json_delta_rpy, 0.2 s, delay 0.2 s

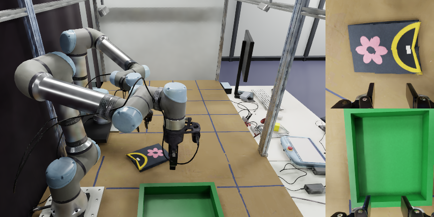R 448 -391 290, 0 0 -100, -3 -100 0, 46. L 306 -20 207, 8 12 -99, -88 -46 -13, 46. Camera 393 -1074 903, 2 88 -48, 100 -2 0

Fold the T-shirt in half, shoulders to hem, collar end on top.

{"left": {"position": {"x": -0.2, "y": -0.4, "z": -0.3}, "rotation": {"roll": 0.0, "pitch": -0.1, "yaw": 0.2}, "grip": 0.53}}
